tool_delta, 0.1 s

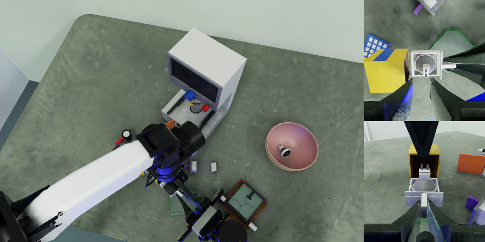R -8 727 112, -71 23 67, 69 1 72, 6. L -42 668 142, -2 100 -4, 71 -1 -70, 19. Camera 787, -1 91 42, 100 1 0

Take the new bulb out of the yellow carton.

R500500500500500500494 L501501501500501500499
